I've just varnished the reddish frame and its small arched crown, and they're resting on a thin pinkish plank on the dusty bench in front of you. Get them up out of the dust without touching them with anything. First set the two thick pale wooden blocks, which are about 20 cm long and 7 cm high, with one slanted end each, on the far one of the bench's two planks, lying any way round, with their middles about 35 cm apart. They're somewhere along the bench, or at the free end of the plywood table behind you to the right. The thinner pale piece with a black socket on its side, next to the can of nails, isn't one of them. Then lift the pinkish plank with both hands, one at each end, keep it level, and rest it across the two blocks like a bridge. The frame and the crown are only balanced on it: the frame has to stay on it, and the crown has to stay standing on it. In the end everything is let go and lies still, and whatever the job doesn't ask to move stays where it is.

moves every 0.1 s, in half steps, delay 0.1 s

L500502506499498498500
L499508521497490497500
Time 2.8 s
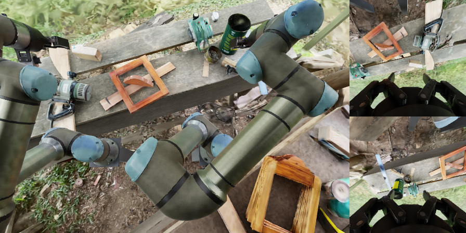C574 R568644367498588547400499497087 L385644364499588547400501496087

L500516546492480492500
L497528569489468488500
L493542591485458483500
L487560607483450482500
L478578622480442480500
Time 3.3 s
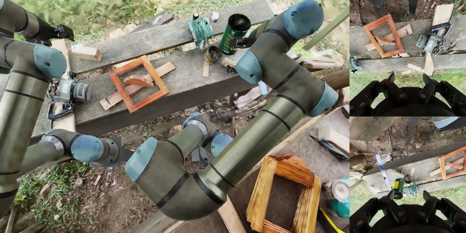C574 R568644367498588547400499497087 L384651380497592538405509470087

L470598630478438481500
L460618632478432481500
L451636629477432483500
L444654620477430483500
L439664607478432485500
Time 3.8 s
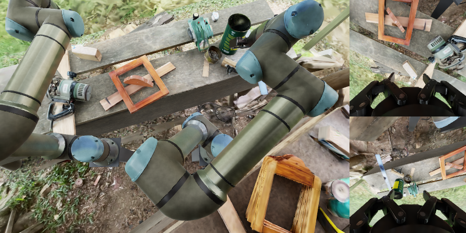C574 R568644367498588547400499497087 L375679409495598518435511425087

L435668591480434487500
L434662573483440490500
L440650557483446492500
L449630540486456493500
L462600529490466494500
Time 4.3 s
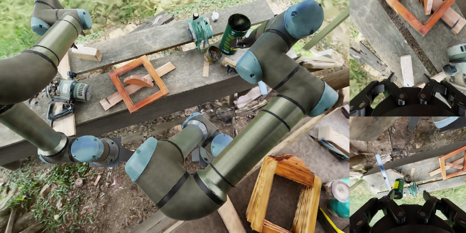C574 R568644367498588547400499497087 L361715425499600502476502403087

L475562515495480497500
L489526507498490499500
L495506503
hold
hold
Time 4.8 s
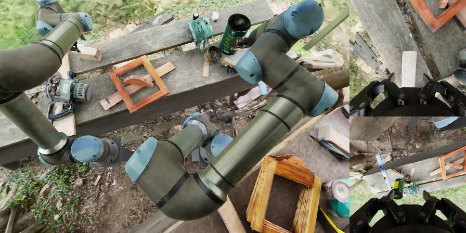C574 R568644367498588547400499497087 L358723426500600500485500401087

hold
R511500503498504501500
R544504509497516505500
R593508515492534510500
R645516518489552515500
R692524514486566518500
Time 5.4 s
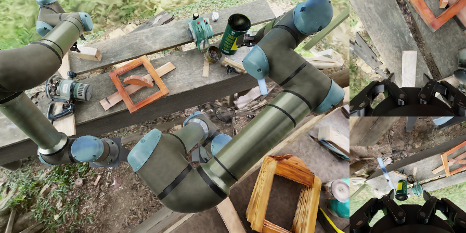C574 R582646369501590544401494515087 L358723427500600500485500401087

R733536499485580521500
R767550476483592523500
R790566445484600525500
R803584411484606525500
R695558431489568515500
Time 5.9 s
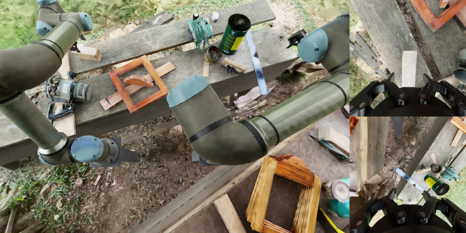C574 R642658362510596527438484577087 L358723427500600500485500401087

R693568406489570515500
R708586369490580517500
R686578381491572515500
R664584366491570515500
R666600337491576515500
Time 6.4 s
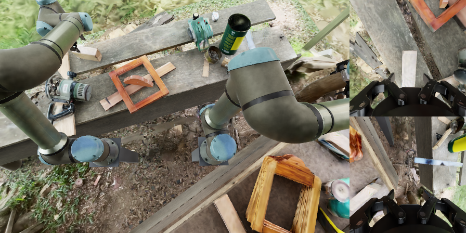C574 R681674339510598515487486598087 L358723427500600500485500401087

R645590352493566512500
R616590352493560512500
R606596336491562513500
R627626283489580515500
R589608318490564511500
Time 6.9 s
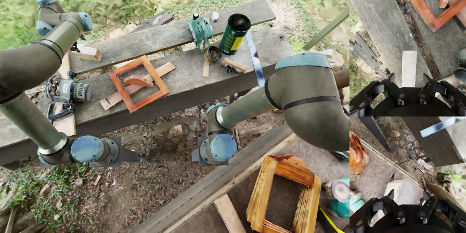C574 R714699298503600503546496589087 L358723427500600500485500401087

R559584361494548508500
R533552413497530505500
R515522461499514502500
R506506490
hold
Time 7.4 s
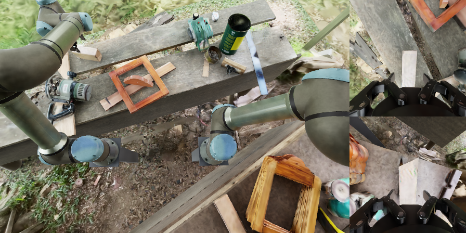C574 R722711278500600500565500576087 L358723427500600500485500401087

hold
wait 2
R498510501 L500512500
R496522501 L499522498500502500500
R494532500 L499532498
R496534499 L499534496
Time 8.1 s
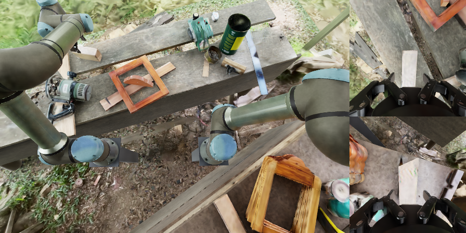C574 R722714279500600500565500576087 L358726426500600500484500401087

R496534499 L499534496500502500500
R496526501 L499526496
R498526501 L499524498
R498528501 L500528500
R498532499 L500532500
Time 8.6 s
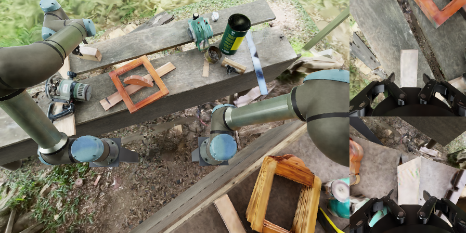C574 R721720279500600500565500576087 L357732426500600500483500401087

R498530499500500500487 L499532498500500500476
R500528500500500500487 L499528498500500500476
R498522501500500500487 L499522498500500500477
R498518501 L500516500500500500494
R498514499 L502514499
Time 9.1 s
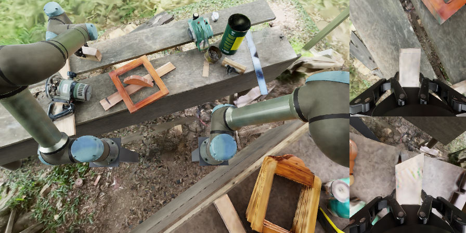C574 R721725279500600500565500576075 L357738426500600500483500401063

R499510498500500500460 L501508498500500500460
R498504499500500500460 L501502498500500500460
R498498501500500500460 L500496500500500500460
R498496501501500502460 L500494500500500500460
R498488501501500502460 L500486500500500500460
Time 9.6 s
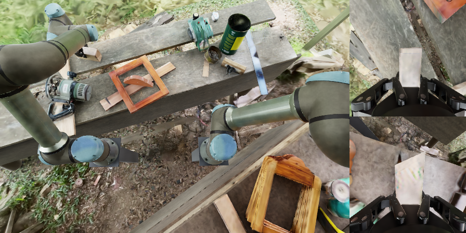C574 R721726279500600500565500576066 L357739426500600499483499401055

R500478500500500500460 L500478500500500500460
R500470500 L501466502
R502462499 L501464502
R502460499 L501460502
R502462499 L501464502
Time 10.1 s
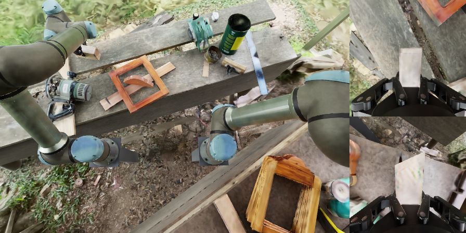C574 R721721279499600500565500576066 L357733426500600499483499401055

R502474499 L501474502
R500486500 L501488504
R502494499 L501494502
R500494500 L501496502
R500496500 L501496502
R500496500 L501496502
L501496502
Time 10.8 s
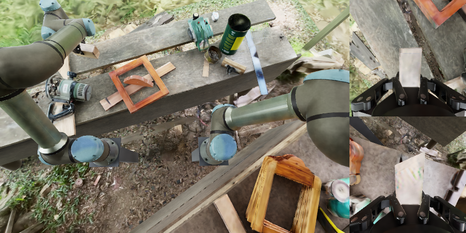C574 R721718279500600500565500576066 L357730426500600499484499401055

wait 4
L505500503500498500490
L522500513500488500490
L546500525500476500490
L569504534500464500490
L582506538500458500490
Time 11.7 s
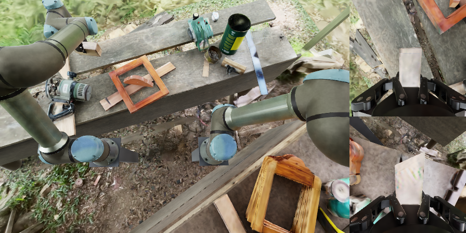C574 R721718279500600500565500576066 L364729430500600500496500400055

L589508539500454500490
L589506539498456501490
L583508532498460501490
L568506524498468501490
L545506513500478500490
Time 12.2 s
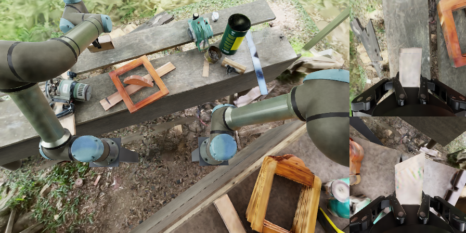C574 R721718279500600500565500576066 L383730438500600500529500404055

L520504505500490500490
L504506501
L499506498
L499506498
L499506498
L499506498
L499504498
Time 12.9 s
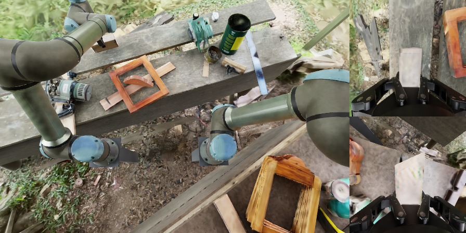C574 R721718279500600500565500576066 L386730439500600500533500406055

hold
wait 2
R495492520
R479472580500494500490
R449446660500484500490
R408424733500476500490
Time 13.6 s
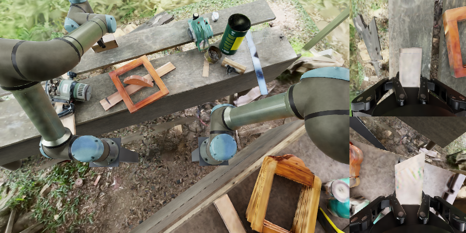C574 R718713291500600500562500578066 L386731439500600500533500406055

R363408774500472500490
R399438683501482502490
R372434682501480502490
R331428693500476500490
R347434674500478500490
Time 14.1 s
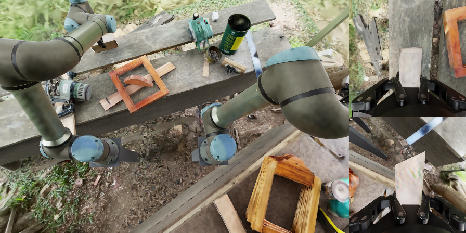C574 R687696342500600500547500589066 L386731439500600500533500406055

R338440641500480500490
R322442627500478500490
R340450614500480500490
R365460577500484500490
R382468556498488501490
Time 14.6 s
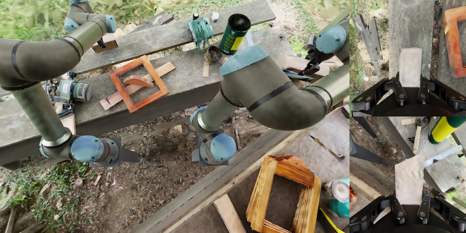C574 R655684368500600500534500594066 L386731439500600500533500406055

R376466557500486500490
R448486522
R486498504
hold
hold
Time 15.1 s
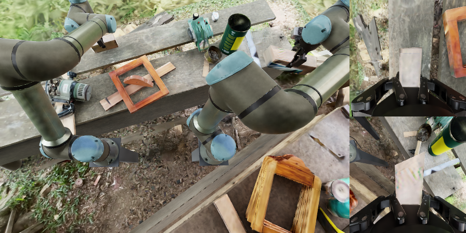C574 R639680375500600500528500596066 L386731439500600500533500406055

hold
R496500509
R485496537500496500490
R463488580500490500490
R437484622500482500490
R406480653500478500490
R372482676500474500490
R335482692500472500490
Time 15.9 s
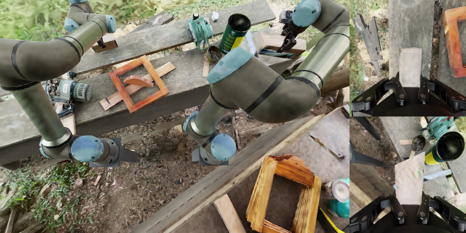C574 R622676402500600500515500599066 L386731439500600500533500406055

R297486698498470501490
R260490691498468501490
R229498672500468500490
R320502601500480500490
R306506582500480500490
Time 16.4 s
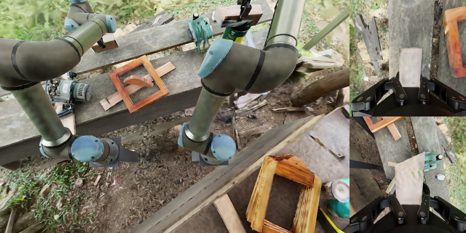C574 R570674442500600500491500600066 L386731439500600500533500406055

R275508573498478501490
R294506566500480500490
R306510540500482500490
R294514525500482500490
R227518524500474500490
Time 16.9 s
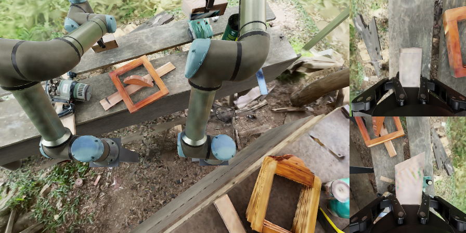C574 R525675454500600500476500597066 L386731439500600500533500406055

R276518505500480500490
R329514495500484500490
R397510492500492500490
R453506496
R489504499
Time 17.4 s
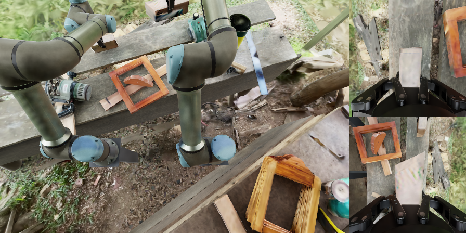C574 R490678453500600500466500594066 L386731439500600500533500406055

hold
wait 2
R488532516
R458604544
R420696573
R397756579
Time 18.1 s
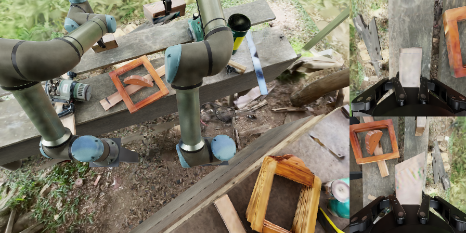C574 R483694460500600500466500594066 L386731439500600500533500406055

R398756562500502500490
R429688535
R466590513
R493522504
hold
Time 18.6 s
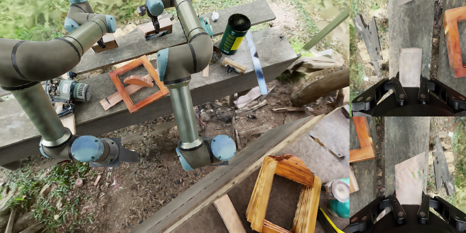C574 R469730468500600500467500594066 L386731439500600500533500406055

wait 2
R500510500 L500510500
R500520500 L500522500
R500526500 L500530500
R499526498 L500528500
R499520498 L501522502
R499518498 L501516502
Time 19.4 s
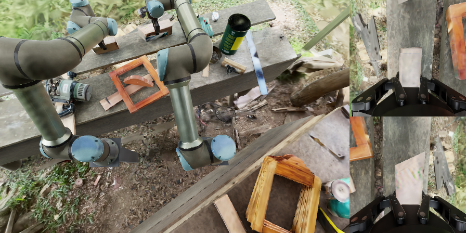C574 R469734468500600500467500594066 L386736439500600500533500406055

R500510500498500501522 L501508502500500500532
R500506500498500501522 L500502500500500500532
R499502498500500500522 L500500500500500500532
R501502498500500500515 L500500500500500500525
L500500500500500500512
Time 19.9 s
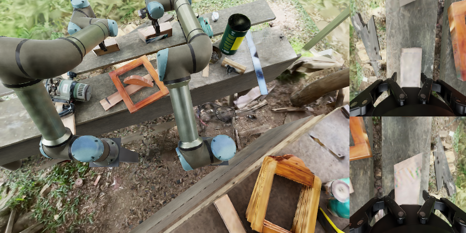C574 R469736468500600500467500594087 L386737439500600500533500406087

hold
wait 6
R500488500 L500488500
R500476500 L500476500
R501466502 L500466500
R499466502 L501464502
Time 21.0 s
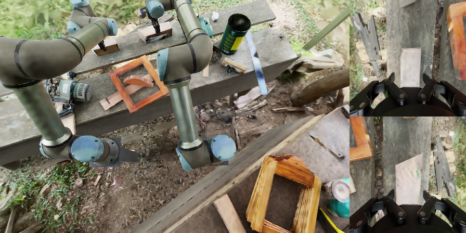C574 R469733468500600500467500594087 L386734439500600500533500406087

R501466502 L501464502
R500466500 L501464502
R500464500 L500464500
R498466501 L500464500
R498468501 L500466500
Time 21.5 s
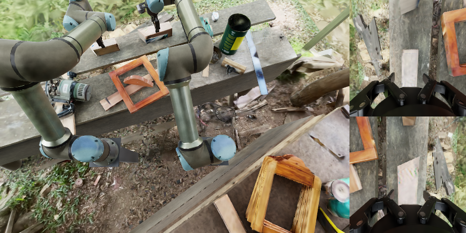C574 R469725468500600500467500594087 L386727439500600500533500406087

R500480500 L501480502
R500490500 L501490502
hold
hold
hold
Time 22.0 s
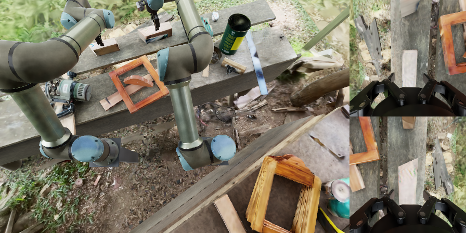C574 R469723468500600500467500594087 L386724439500600500533500406087

L504496493
L513488470500498500500
L526480435500494500500
L538472399500490500500
L544470369500488500500
L543474340500488500500
L540484320500486500500
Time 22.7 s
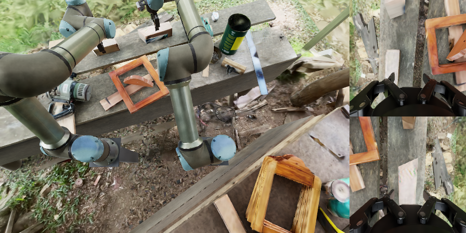C574 R469722468500600500467500594087 L394718415500600499540499408087

L531496304500486500500
L524512297500484500500
L511528297500484500500
L501542305500484500500
L492552320502486499500
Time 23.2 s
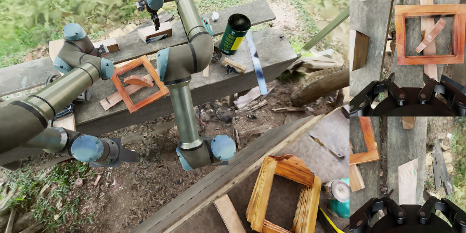C574 R469722468500600500467500594087 L398722370500600499551499414087

L488556342502488499500
L485554370500490500500
L485546405500492500500
L491530442
L495514474
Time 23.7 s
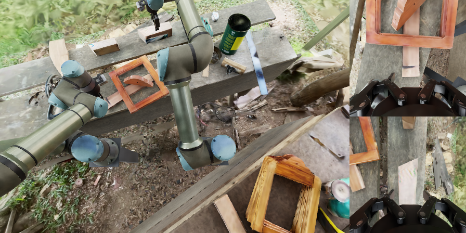C574 R469723468500600500467500594087 L395733342500600500557500418087

L498504494
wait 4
R501500498
R504502491
R509502479500496500500
R517496469500492500500
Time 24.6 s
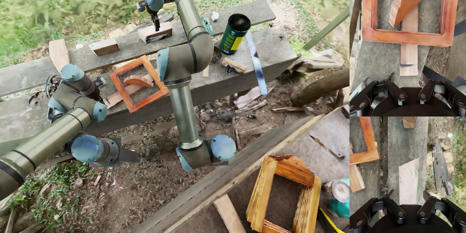C574 R470724466500600499466501594087 L395733341500600500557500418087

R524498457500490500500
R529502443502490499500
R531504428502488499500
R536506416502486499500
R540508407500486500500
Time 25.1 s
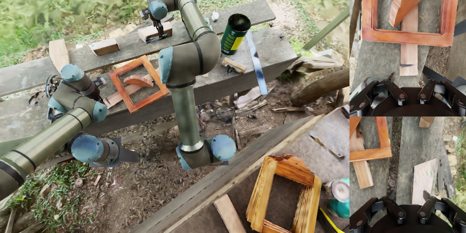C574 R476725452500600499458501591087 L395733341500600500557500418087

R543512396500486500500
R543514387500486500500
R542518384502486499500
R540518384502486501500
R537518389500488500500
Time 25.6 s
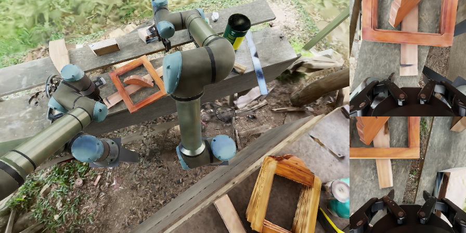C574 R485730427500600500448500586087 L395733341500600500557500418087

R534516400500490500500
R527516414500492500500
R522512434502494499500
R514506459
R506500484
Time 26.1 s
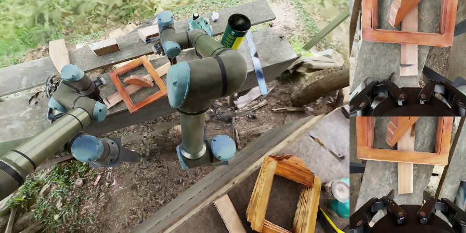C574 R491734409500600500443501582087 L395733341500600500557500418087

R501498498
hold
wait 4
R502506499 L502508499
R502516499 L502518499
R503528497 L504528499
